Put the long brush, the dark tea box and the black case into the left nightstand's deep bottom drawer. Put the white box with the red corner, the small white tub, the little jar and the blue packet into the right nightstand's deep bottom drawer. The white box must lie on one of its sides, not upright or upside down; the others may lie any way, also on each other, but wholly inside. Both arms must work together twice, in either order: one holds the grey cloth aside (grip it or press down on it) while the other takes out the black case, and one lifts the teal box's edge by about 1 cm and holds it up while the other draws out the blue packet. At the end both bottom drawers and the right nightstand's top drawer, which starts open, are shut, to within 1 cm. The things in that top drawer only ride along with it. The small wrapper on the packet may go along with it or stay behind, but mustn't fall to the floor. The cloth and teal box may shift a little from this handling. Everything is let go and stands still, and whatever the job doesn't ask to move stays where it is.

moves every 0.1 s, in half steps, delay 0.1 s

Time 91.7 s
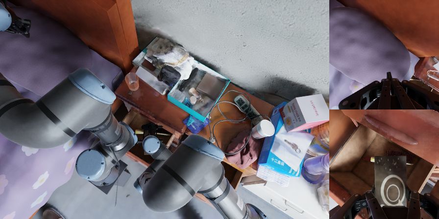C569 R477816321492596525600507504067 L357682400502598522600497506000

R495728489478538488490
R502700484481534489490
R506652484486526493490
R506602487490516495490
R505560492493510497490
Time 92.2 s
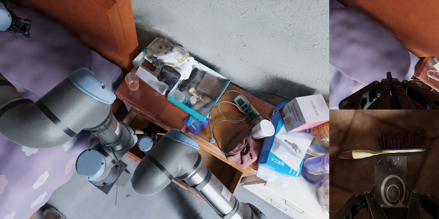C569 R476846320501599516599501485067 L357682400502598522600497506000

R504532495496504498490
R502518496
R503510498
R503506498
R502504499
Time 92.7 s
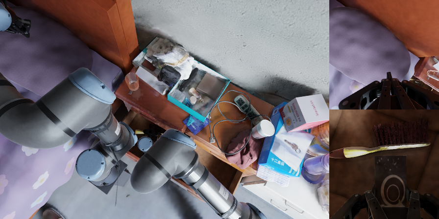C569 R476852319502599514598500483067 L357682400502598522600497506000

R502504499
R502504499
R502504499
R502504499
R502504499
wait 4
R502500499500500500514
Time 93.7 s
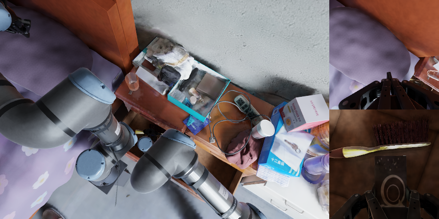C569 R476852319503599513598500483067 L357682400502598522600497506000

R502498499500500500512
R499480503503500501512
R498462504504500502512
R498426508509500506512
R493394514513500508500
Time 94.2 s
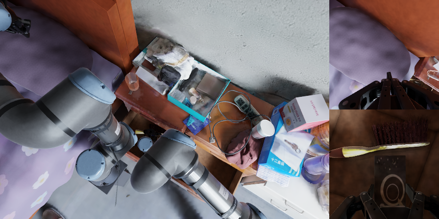C569 R476851319503599514598500483079 L357682400502598522600497506000

R495360515515498512500
R497336514518498512500
R504318509520498516500
R504354507517498511500
R509350503518498512500
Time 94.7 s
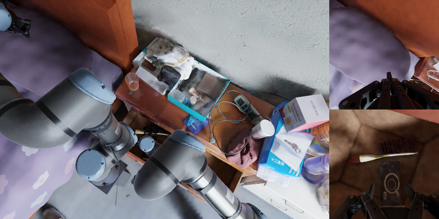C569 R476831321497598521598507483078 L357682400502598522600497506000

R516344499518498512500
R523330495520498513500
R531316489523498516500
R527356490518498512500
R532354487519498514500
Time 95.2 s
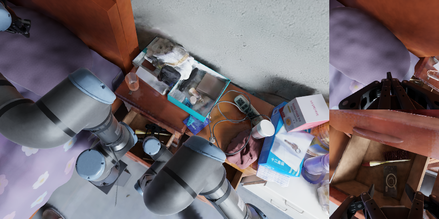C569 R478808320490595530598515485078 L357682400502598522600497506000

R539352479520498513500
R549338473521498515500
R561330465524498515500
R550366470520498513500
R556366466520498513500
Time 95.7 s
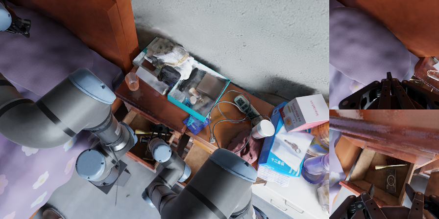C569 R485785317483590539596523488078 L357682400502598522600497506000

R566366462521500515500
R577354457523500516500
R591346467525504517500
R575380475520504513500
R582378487521506515500
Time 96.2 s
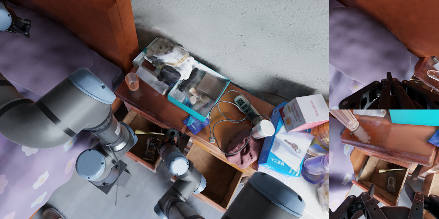C569 R494764311476584549594532491078 L357682400502598522600497506000

R577386527518512510500
R577386564517516508500
R560412563512514504500
R541438552509512503500
R525462531506506501500
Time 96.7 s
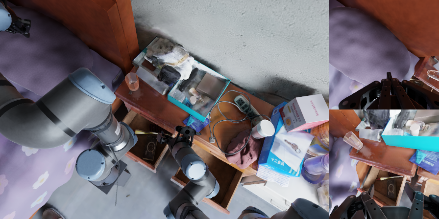C569 R505748315475578557592537489078 L357682400502598522600497506000

R514478517
R508488509
R505492504
R504494502
R503496501
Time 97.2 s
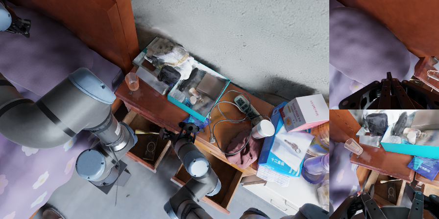C569 R507745318476577559592538488078 L357682400502598522600497506000

R501496502
R501496502
R501496502
R501496502
R503496501
R502496499
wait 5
R500500512498502501500
R500498548496506498500
R504494598493512497500
R512494654490518495500
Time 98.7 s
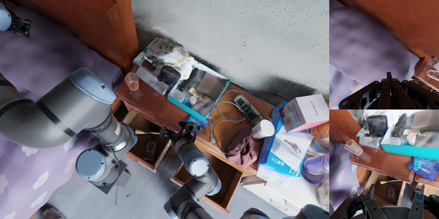C569 R508744320477577559592538487078 L357682400502598522600497506000

R529492703486524493500
R552494738483528492500
R575496752483530492500
R567498695487524494500
R578500683487522494500
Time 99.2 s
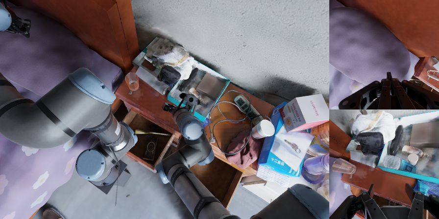C569 R512743350487582556590533473078 L357682400502598522600497506000

R580502656488518496500
R570502626489516498500
R553504589492510498500
R533504555494506499500
R518504529
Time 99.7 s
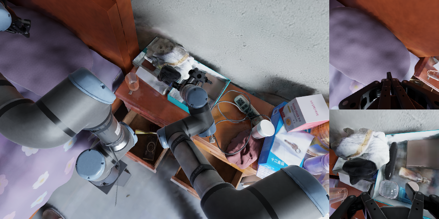C569 R523743371494585552588529463078 L357682400502598522600497506000

R510504515
R504504507
R502504503
R501502502
R499502503
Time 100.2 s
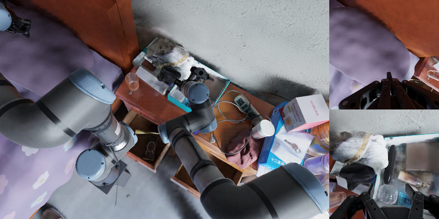C569 R524743374494586551588529462078 L357682400502598522600497506000

hold
hold
hold
hold
R501504502
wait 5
L522506507501502502500
L578520525502510503500
L664542544504522507500
L759566554509534511500
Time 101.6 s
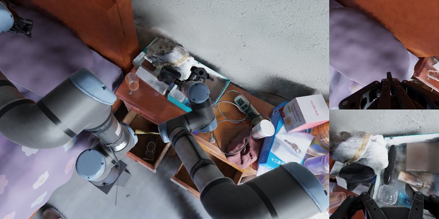C569 R524743374494586551588529462078 L360683401502597522600497505000

L729558545508530509500
L789574530512538511500
L718556513510530508500
L772572493513538508500
L707556488510528505500
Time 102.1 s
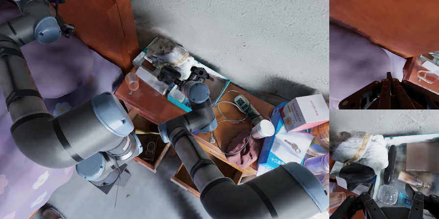C569 R524743374494586551588529462078 L397693408501596527599502488000

L752572463513536506500
L690554465511526502500
L718564442512532504500
L712566430514532503500
L684558431511528502500
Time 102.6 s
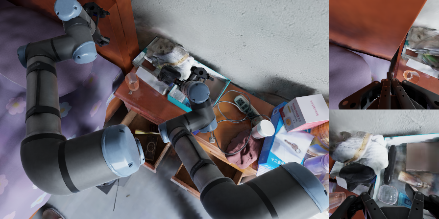C569 R524743374494586551588529462078 L430702403503595532596506472000

L633542445508520502500
L581526464506512501500
L544514479503506501500
L520506490
L508504495
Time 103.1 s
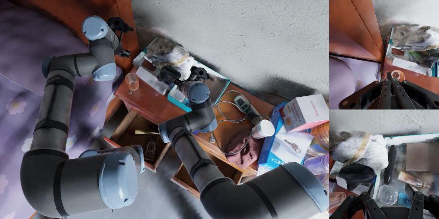C569 R524743374494586551588529462078 L449708396506593536593508463000

L503502498
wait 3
L519504507498502497500
L565514527490510488500
L634532552478520474500
L710556571463530462500
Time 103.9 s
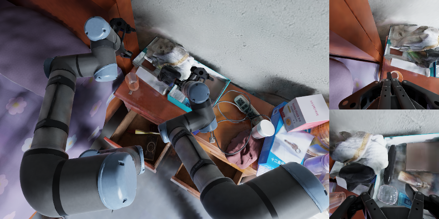C569 R525743374494586551588529462078 L453709397508594534592506461000

L780580576450538452500
L736568559458532461500
L765584545451532458500
L693564525464522471500
L714576514459522470500
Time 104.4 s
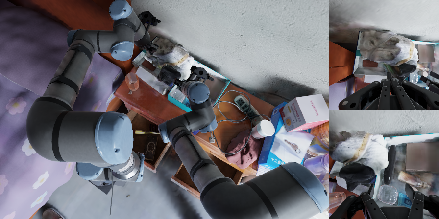C569 R525743374494586551588529462078 L487719407532594511583478448000

L712578503458520472500
L689572497461518477500
L638554496471512485500
L588534496482508490500
L546518497490504495500
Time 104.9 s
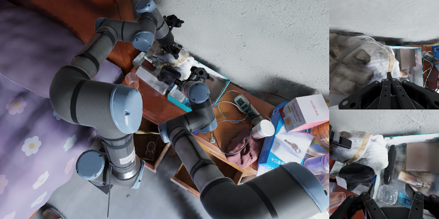C569 R525743374494586551588529462078 L515729407544589490574458447000

L522510498
L510504501
L504502500
hold
hold
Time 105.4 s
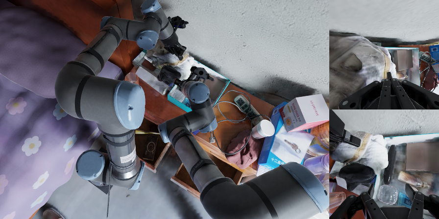C569 R525743374494586551588529462078 L519731407545588486572455447000

hold
hold
hold
R500500500500500500464 L501504502
R500500500500500500464 L501504502
R500500500500500500464 L501506502
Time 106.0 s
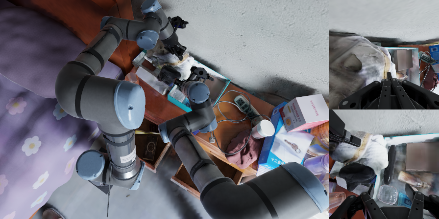C569 R525743374494586551588529462078 L520731407545588486572455448000

L501508502
R500500500500500500473 L500508500
R500500500500500500489 L500508500
L499510498
L499510498
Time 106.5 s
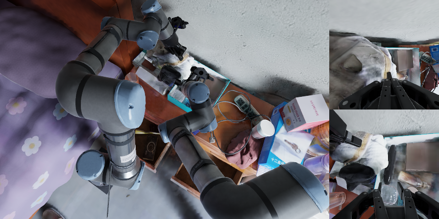C569 R525743374494586551588529462042 L520732407545588486572455447000

L500510500
L500510500
L500510500
L499510498
L499510498
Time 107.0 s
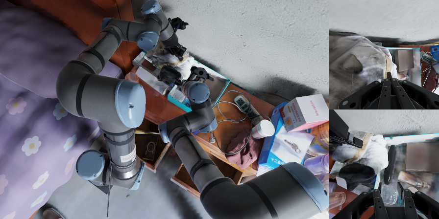C569 R525743374494586551588529462042 L520733407545588486572455447000

L499510498
L499510498
L499510498
L500500500
L500500500
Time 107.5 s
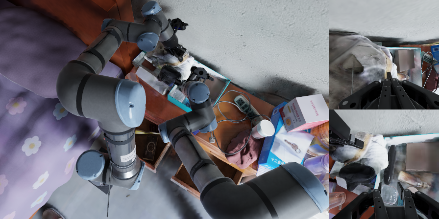C569 R525743374494586551588529462042 L520734407545588486572455447000

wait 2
L498500501
L497502502
L495504503
L493504504
L493504504
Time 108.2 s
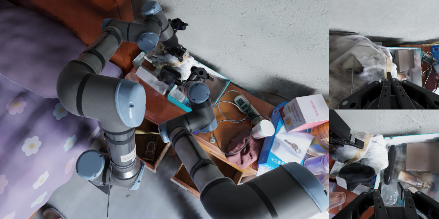C569 R525743374494586551588529462042 L520734407545588486572455448000

L492504505
L492504505
L492506505
L491506504
L491506504
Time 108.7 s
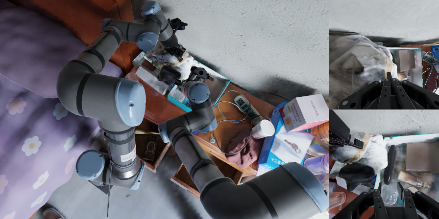C569 R525743374494586551588529462042 L519734408545588486572455447000

L491504504
L492504503
L494504502
L494504502
L496504500
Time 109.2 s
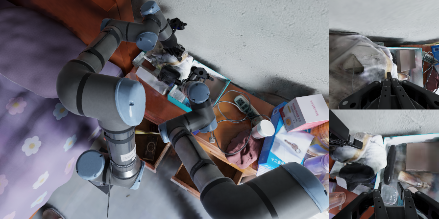C569 R525743374494586551588529462042 L518735408545588486572455447000

L496504500
L496504500
L496504500
L496504500
R497538521 L496504500
R494610554 L496504500
R492650569 L496504500
R494634561 L496504500
R496598541 L496504500
R498558523 L496504500
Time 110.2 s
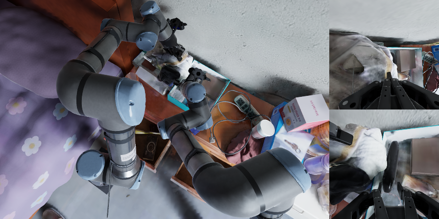C569 R524756381494586551588529462042 L518735408545588486572455447000

R500530512 L496504500
R500516504 L496502500
R501508502 L496502500
R501506502 L496502500
L496502500
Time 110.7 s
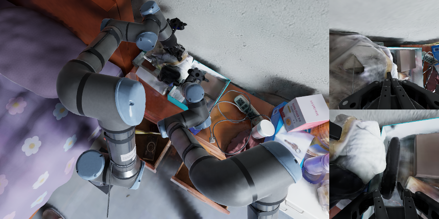C569 R524762383494586551588529462042 L518735408545588486572455447000

L496504500
L496502500
L496504500
L496502500
R499500498500502500460 L496502500
R499500498500502500460 L496502500
R499500498500502500460 L496502500
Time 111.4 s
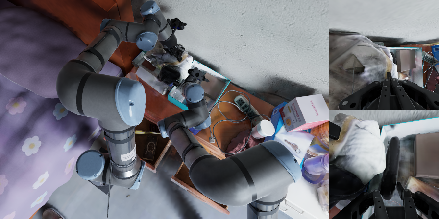C569 R524762383494586551588529462042 L518735408545588486572455447000

L496504500
R500500500500500500462 L496502500
R500500500500500500462 L496502500
R500500500500500500462 L496502500
L496502500
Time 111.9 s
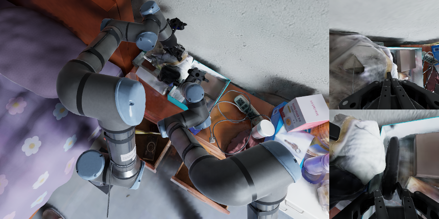C569 R524762383494586551588529461038 L518735408545588486572455447000

L496502500
L496502500
L496502500
R502488496 L496502500
R506478494 L496502500
R515444476 L496502500
R524408460 L496502500
R524374442 L496502500
R521348426 L497502499
R514340419 L496502500
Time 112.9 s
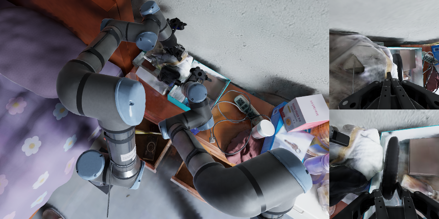C569 R526753379495586551588529461038 L518735408545588486572454447000

R508340416 L496502500
R504380436 L496502500
R502418456 L496502500
R503454475 L496502500
R501476487 L496502500
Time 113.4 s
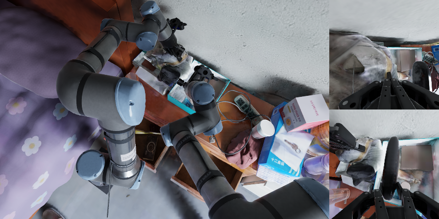C569 R527733369494586551588529461038 L518735408545588486572454447000

R501486494 L496502500
R501492497 L496502500
R502494499 L496502500
R500496500 L496502500
R500496500 L497502502
L496502500
R500496500 L497502502
L496502500
R500496500 L496502500
L496502500
L496502500
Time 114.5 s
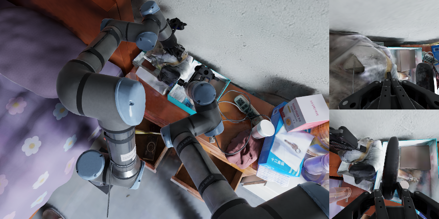C569 R527731367494586551588529461038 L518735408545588486572454447000

L497502502
L497502502
L497502502
L496502500
L496488500
L496474500
L463454502505492508500
L434434505509484518500
L398414504515474526500
